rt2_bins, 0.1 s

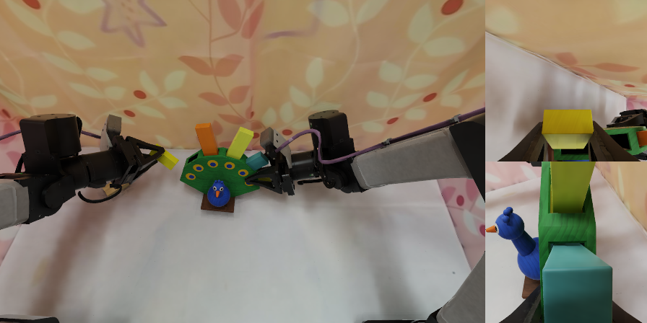R 313 -22 86, 2 94 -34, 97 -11 -23, 27. L 345 187 118, 56 -64 -53, 10 -58 81, 28. Camera 53 3 574, 52 -1 -86, -1 -100 0

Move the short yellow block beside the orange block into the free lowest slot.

0 128 128 128 128 128 128 255 128 128 128 128 128 128 255
